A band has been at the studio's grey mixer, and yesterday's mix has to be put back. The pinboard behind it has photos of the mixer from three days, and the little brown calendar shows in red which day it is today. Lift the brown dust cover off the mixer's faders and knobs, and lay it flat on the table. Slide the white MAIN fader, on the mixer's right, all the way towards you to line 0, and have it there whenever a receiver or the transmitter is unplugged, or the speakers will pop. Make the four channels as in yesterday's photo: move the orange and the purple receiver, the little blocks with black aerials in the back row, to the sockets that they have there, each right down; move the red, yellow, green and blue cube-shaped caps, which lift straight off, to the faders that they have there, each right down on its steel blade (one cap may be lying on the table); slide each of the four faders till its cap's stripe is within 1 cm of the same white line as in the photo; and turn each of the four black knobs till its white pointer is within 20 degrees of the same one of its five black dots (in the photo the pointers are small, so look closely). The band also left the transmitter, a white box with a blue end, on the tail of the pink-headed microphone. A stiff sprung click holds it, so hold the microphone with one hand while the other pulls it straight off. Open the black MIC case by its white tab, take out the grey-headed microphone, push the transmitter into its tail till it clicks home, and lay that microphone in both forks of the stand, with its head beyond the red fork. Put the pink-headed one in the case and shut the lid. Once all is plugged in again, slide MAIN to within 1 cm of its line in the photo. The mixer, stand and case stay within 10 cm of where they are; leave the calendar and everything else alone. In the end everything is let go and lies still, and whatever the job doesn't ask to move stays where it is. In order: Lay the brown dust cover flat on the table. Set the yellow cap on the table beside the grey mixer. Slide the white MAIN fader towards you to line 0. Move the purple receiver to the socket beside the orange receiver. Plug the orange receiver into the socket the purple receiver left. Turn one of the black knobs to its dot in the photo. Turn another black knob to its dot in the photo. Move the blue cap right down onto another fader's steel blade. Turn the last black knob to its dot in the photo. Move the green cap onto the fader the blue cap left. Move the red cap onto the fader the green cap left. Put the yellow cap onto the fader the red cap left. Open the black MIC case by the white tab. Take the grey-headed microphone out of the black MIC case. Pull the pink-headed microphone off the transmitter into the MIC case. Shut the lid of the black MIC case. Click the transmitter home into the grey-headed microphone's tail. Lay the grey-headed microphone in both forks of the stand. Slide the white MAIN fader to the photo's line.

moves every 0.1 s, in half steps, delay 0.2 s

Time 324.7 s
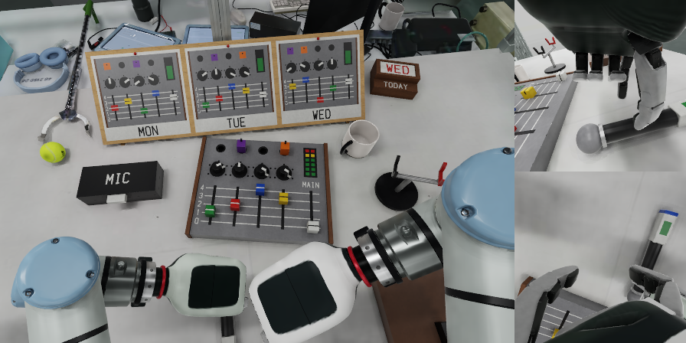C563 R512643247500600500407500463056 L476676259499600502599500514059

L407322640499464497500
L429368591499474497500
L465434540498488499500
L491482508
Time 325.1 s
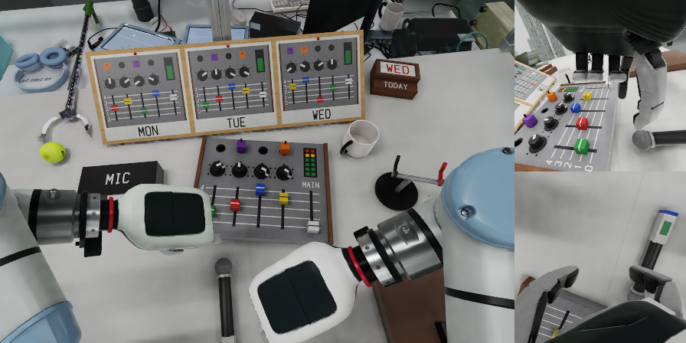C563 R512643247500600500407500463056 L461648284500600500594500534059

hold
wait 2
R480514507502502501500
R432550521503510499500
R378602535504522500500
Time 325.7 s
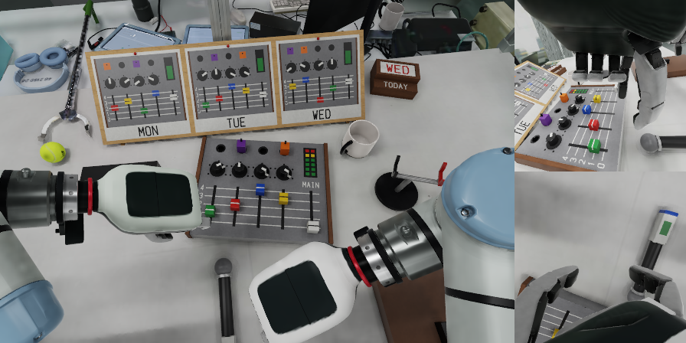C563 R512643247500600500407500463056 L459642287500600500593500537059

R344644541506530501500
R347664536505532503500
R376654527506528501500
R419606516503520502500
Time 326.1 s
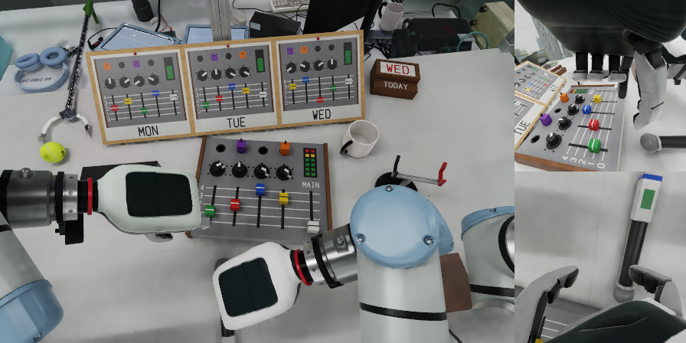C563 R491662253500600503403500476056 L459642287500600500593500537059

R462548506502510501500
R488510500
hold
hold
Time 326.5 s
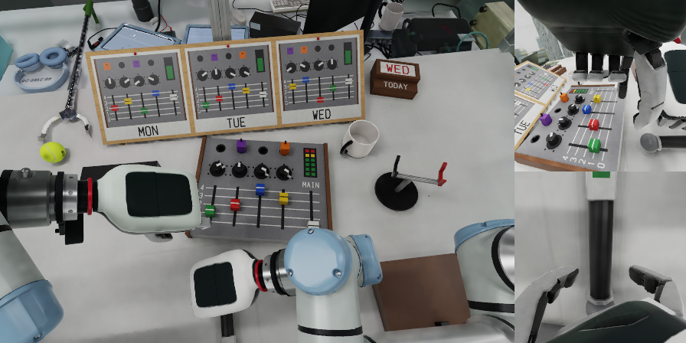C563 R478679256499600505401500487056 L459642287500600500593500537059

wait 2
R501510503500500500505
R504522505500500500505
R504522505500500500505
R505524503500500500505
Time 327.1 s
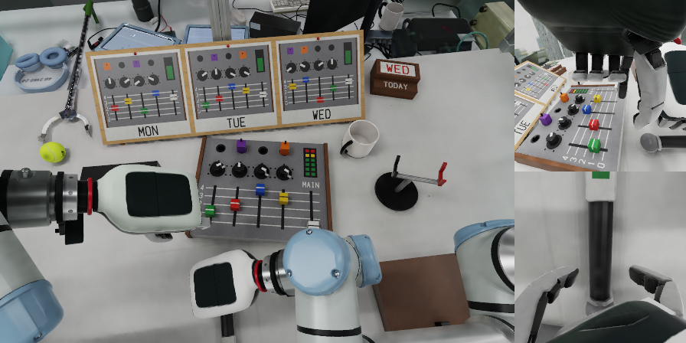C563 R478680255499600504401500487056 L459642287500600500593500537059

R503526502500500500505
R503524502
R502522501
R500524500
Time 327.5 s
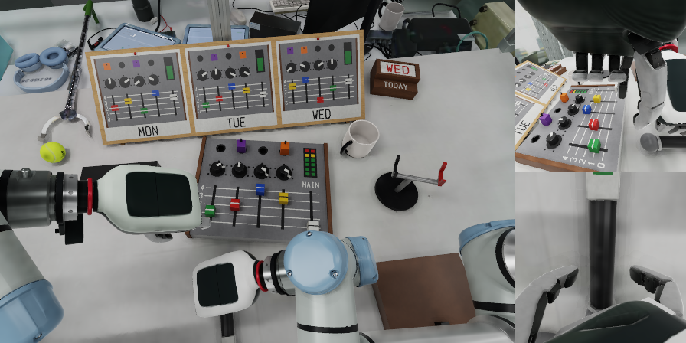C563 R478684256499600504401500487057 L459642287500600500593500537059

R502524501
R502518501
R502508501
R502506501
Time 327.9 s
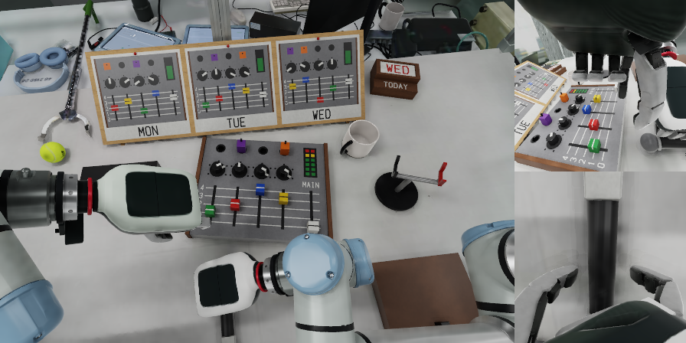C563 R478688256499600504401500487057 L459642287500600500593500537059

R503502499500500500460
R503502499500500500460
R500502500500500500460
R500500500500500500475
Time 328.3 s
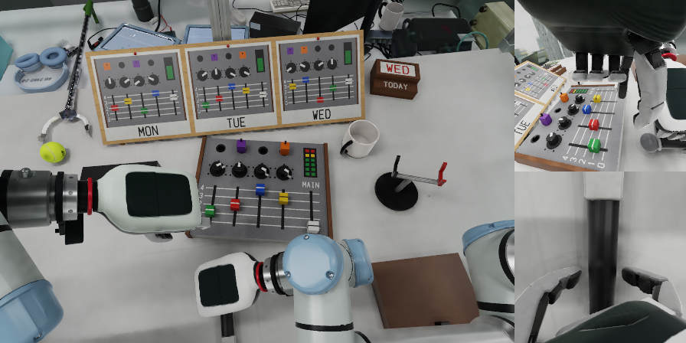C563 R478689256499600504401500487036 L459642287500600500593500537059

R500500500500500500475
R500500500500500500475
R500488500
R500476500
R500470500
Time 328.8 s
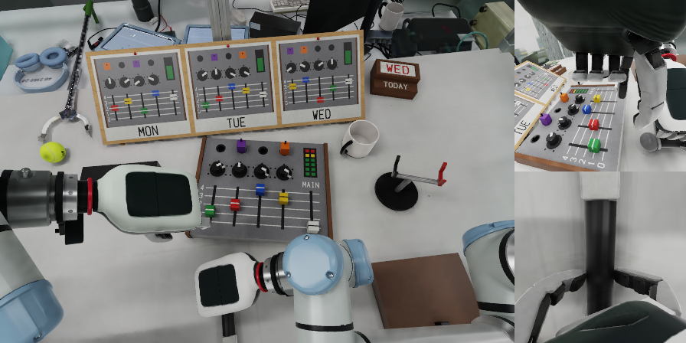C563 R478689256499600504401500487029 L459642287500600500593500537059

R497468501
R496466502
R496468502
R496468502
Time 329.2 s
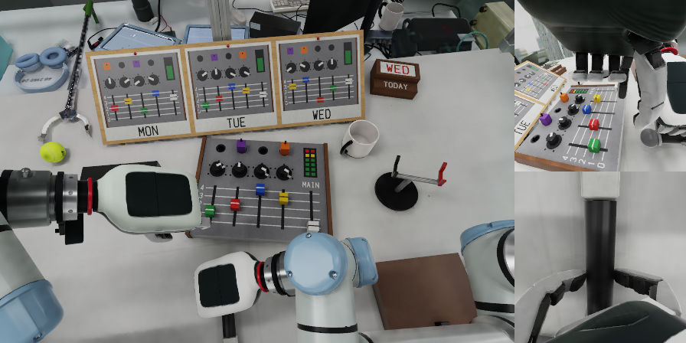C563 R479685256500600504401500487029 L459642287500600500593500537059

R497466501
R496466502
R496480502
R498492503
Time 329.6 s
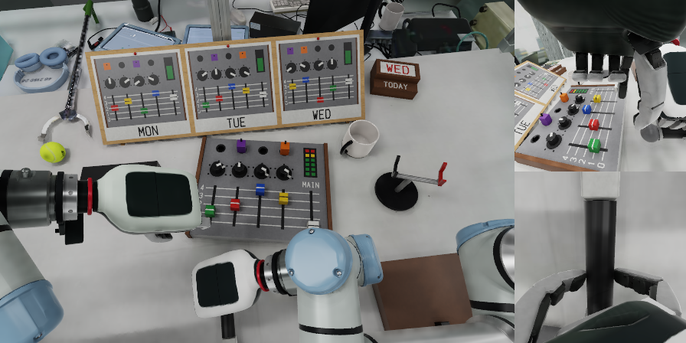C563 R479680256500600504401500487029 L459642287500600500593500537059

R497496501
R497496501
R497496501
R497496501
R497496501
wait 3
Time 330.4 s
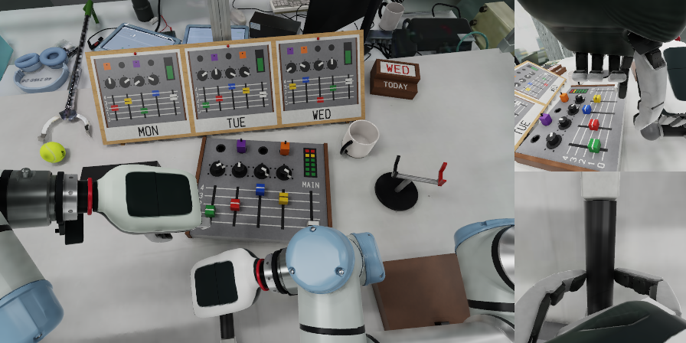C563 R478678256499600504401500487029 L459642287500600500593500537059

hold
R510500510499504497490
R535498534498514492490
R576492568493530484490
R620486600488548477490
R655474623486564473490
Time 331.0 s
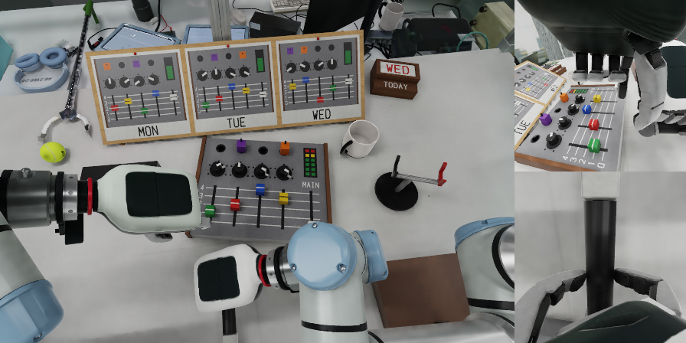C563 R482677259502600503400503493029 L459642287500600500593500537059

R681460638487578471490
R702444643490586473490
R714430641492592477490
R718418634497594485490
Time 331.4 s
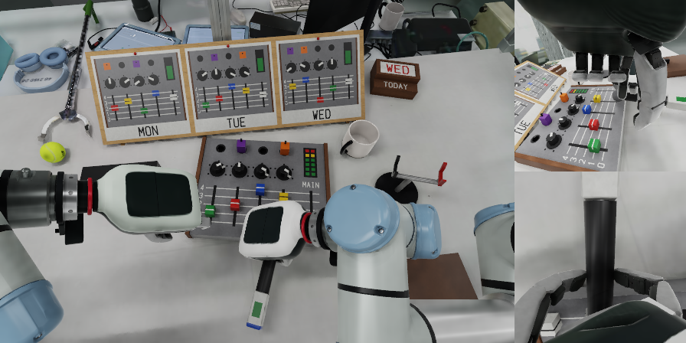C563 R509671281517598491407519532029 L459642287500600500593500537059

R716408621502592489490
R707402606507586492490
R687404588510576494490
R659414569513564498490
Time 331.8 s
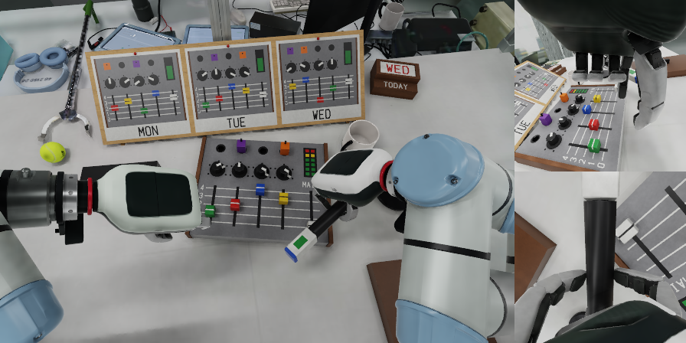C563 R548656304518596479441528576029 L459642287500600500593500537059

R622432548512548500490
R579456527509530501490
R535480511503514499490
R510496503
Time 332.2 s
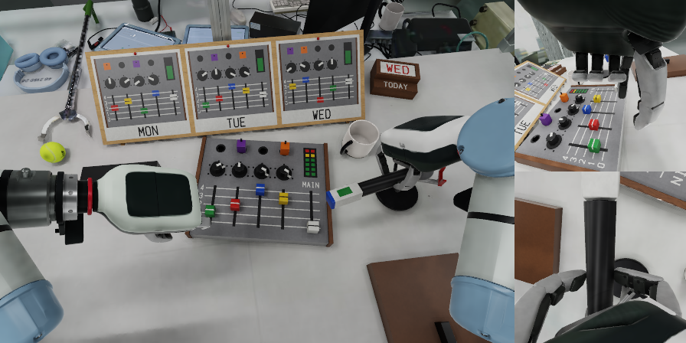C563 R574641316511597480474522594029 L459642287500600500593500537059

hold
hold
hold
hold
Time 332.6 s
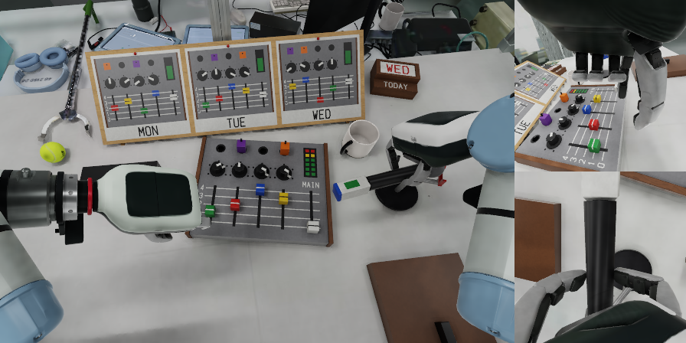C563 R577640317510597480478522595029 L459642287500600500593500537059

R509506501501504498490
R525512508502516497490
R553522517504532493490
R574526527506546490490
R590526532510552487490
R595520539517554487490
R591512542522548485490
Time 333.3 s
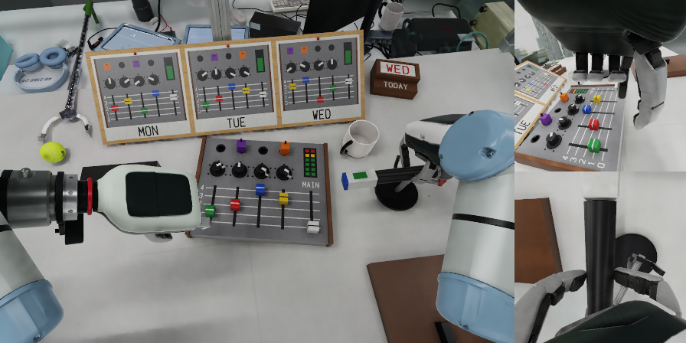C563 R587643321510598481499519598029 L459642287500600500593500537059

R580502542524540486490
R562496533521528487490
R538496522514516492490
R517498510507506495490
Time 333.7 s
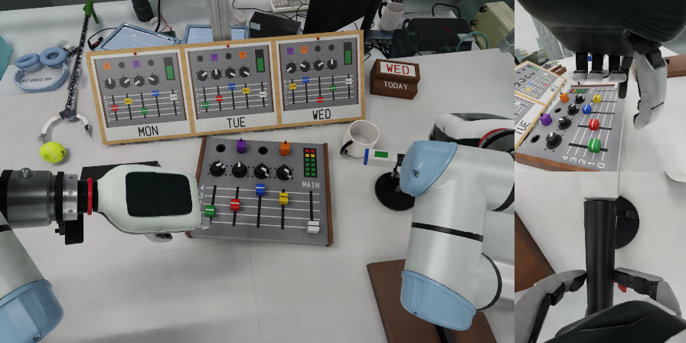C563 R602645328514599490528505596029 L459642287500600500593500537059

R503500502
hold
hold
hold
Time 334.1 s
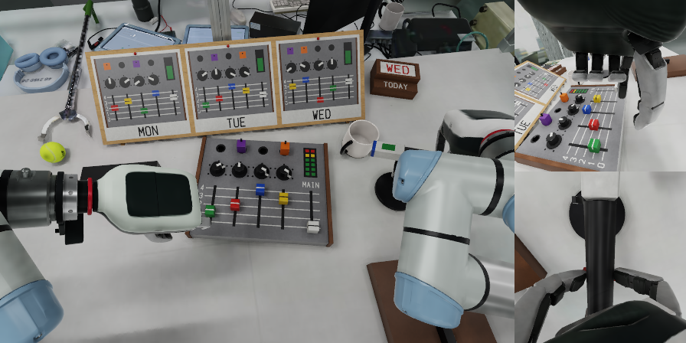C563 R606644330516598494533500594029 L459642287500600500593500537059

hold
L510502510500498500500
L538504534503494499500
L578508569505488496500
L622510596506482494500
L656506621505476491500
L684498633506472490500
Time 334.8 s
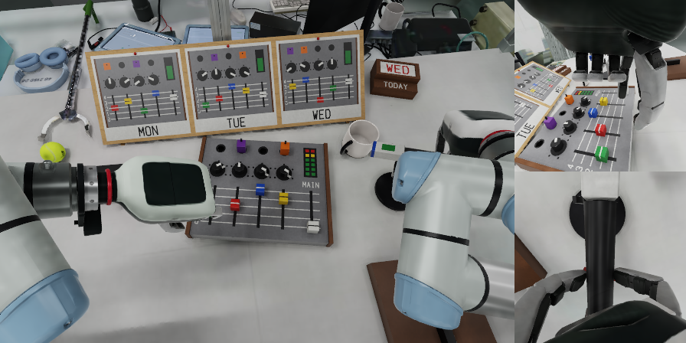C563 R606645330517598494533500594029 L467643295501600502591498541059

L701486635509470489500
L712472628509470489500
L712456616509468489500
L702444601506468490500
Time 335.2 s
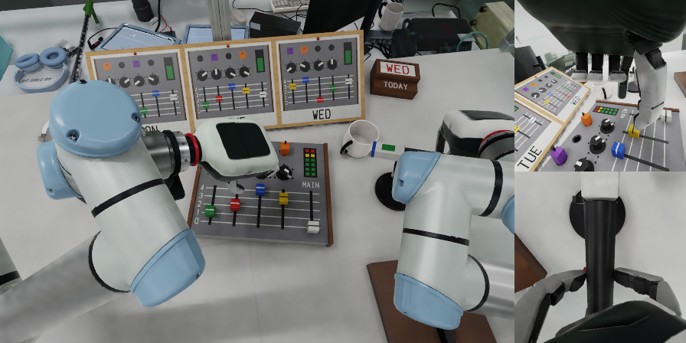C563 R606645330517598494533500594029 L499643319506600507582491557059

L685438584506470490500
L662434568506474490500
L633436550506478490500
L599446532504484493500
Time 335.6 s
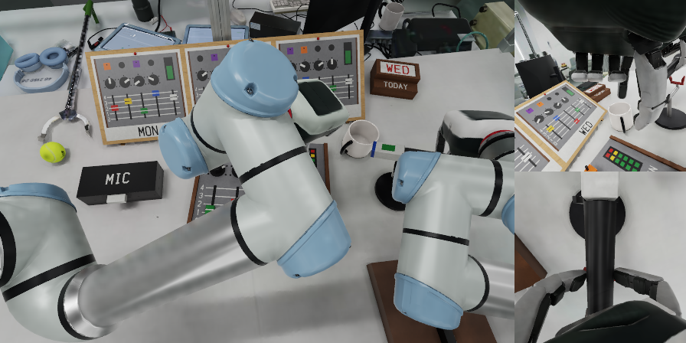C563 R606645330517598494533500594029 L533634337510599513569484571059

L563464516502490497500
L529484505
L510494499
L505498496
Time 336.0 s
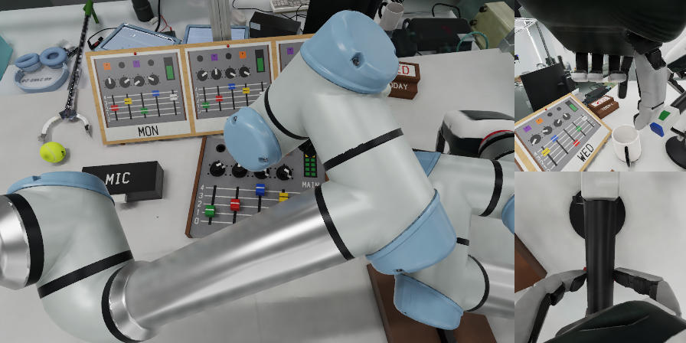C563 R606645330517598494533500594029 L549626343512598516561480577060

L505498496
L505498496
L502498497
hold
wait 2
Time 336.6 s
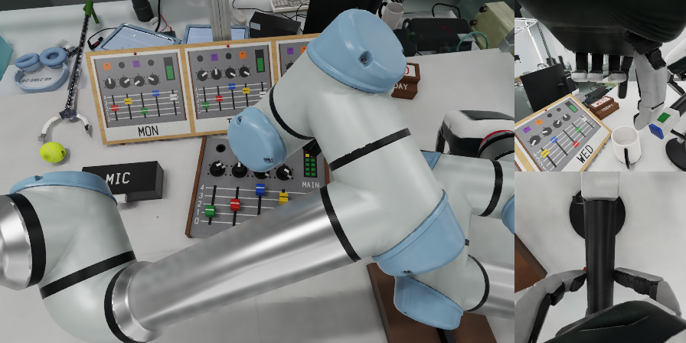C563 R606645330517598494533500594029 L550625343512598516561480577060

hold
R497510498
R493522496499502497490
R490528497
R492528498
R494528499
R498522499
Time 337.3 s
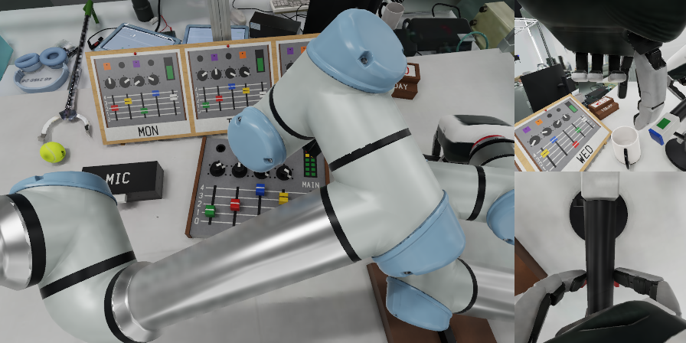C563 R605648330518598494534500594029 L550625343512598516561480577060

R500524500
R500526500
R497524501
R497520501
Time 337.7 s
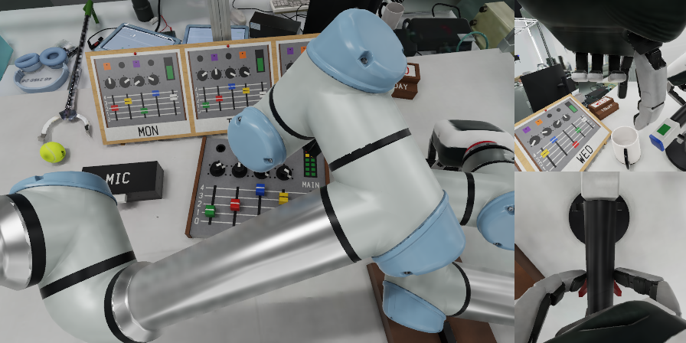C563 R604652329518598494534500594029 L550625343512598516561480577060

R499520502
R500520500
R500514500
R498506499
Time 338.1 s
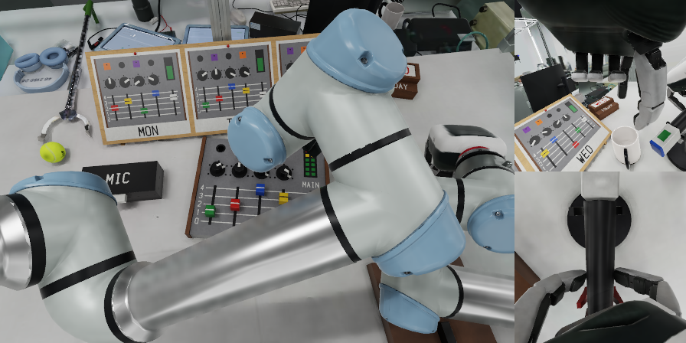C563 R604656329518598494534500594029 L550625343512598516561480577060

R497504501
R499502502498500499532
R499500502498500499532
R499500502500500500524
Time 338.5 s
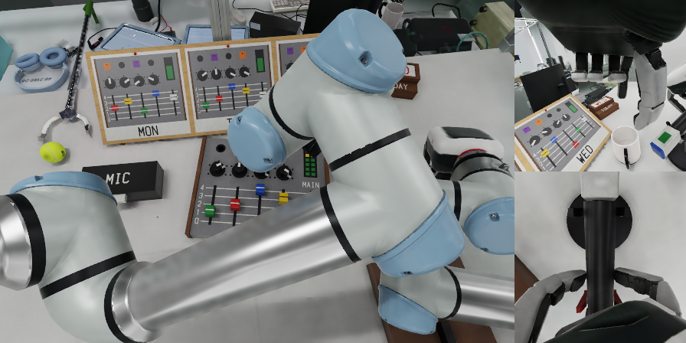C563 R604658329518598494534500594029 L550625343512598516561480577060

R498500499501500503507
R498500499500500500505
hold
hold
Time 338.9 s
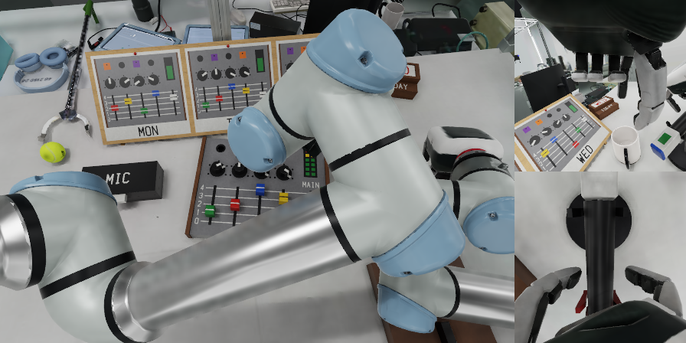C563 R604658329518598494534500594048 L550625343512598516561480577060

R502488501
R502476501
R502466501
R500466500
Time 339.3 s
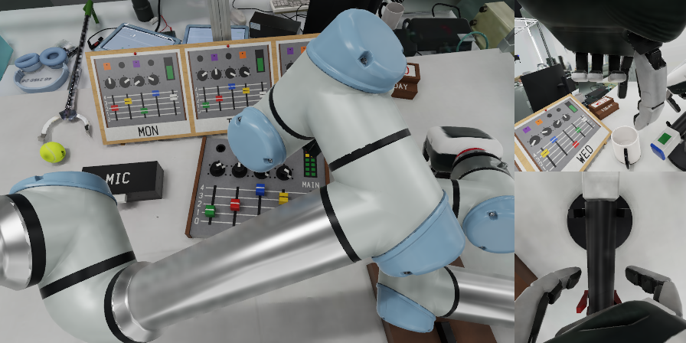C563 R604657329519598493534500594049 L550625343512598516561480577060

R500466500
R498466499
R498466499
R498466499
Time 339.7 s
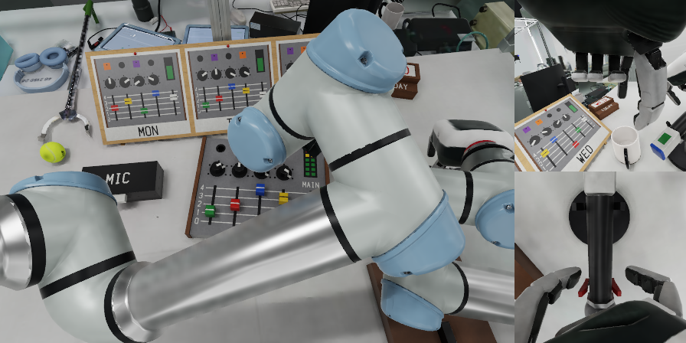C563 R604651330519598493534500594049 L550625343512598516561480577060

R500466500
R500478500
R500490500
hold
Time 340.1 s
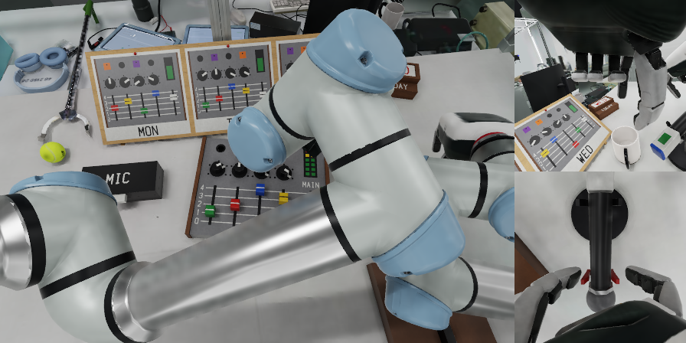C563 R604645329519598493534500594049 L550625343512598516561480577060

hold
R498500499499498502500
R497500498496494507500
R490500497490488513500
R484498495486480515500
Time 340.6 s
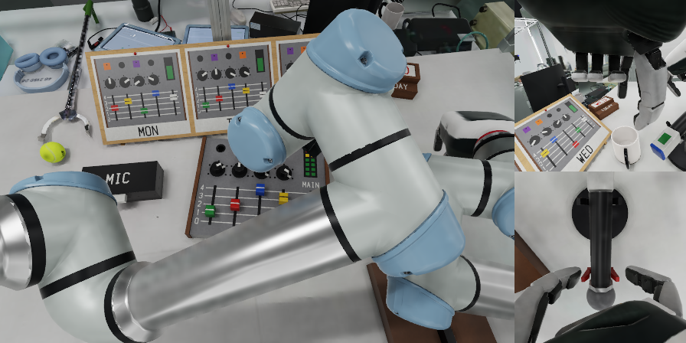C563 R604644329518598493533501594049 L550625343512598516561480577060

R474492497486470520500
R462480498490462522500
R452464502494452522500
R445450507502446517500
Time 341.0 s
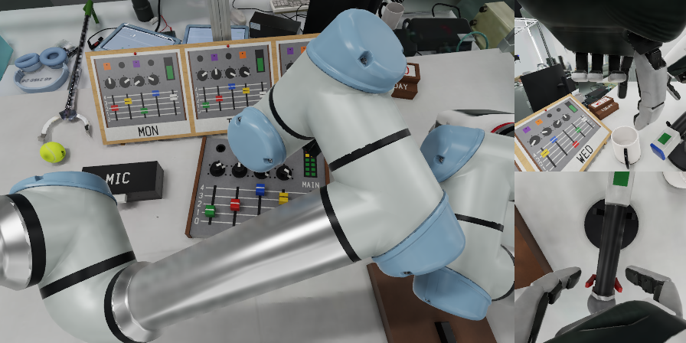C563 R600644329509599487519511598049 L550625343512598516561480577060

R443438511508442514500
R447432511515446511500
R455432511517452507500
R465442508516462505500
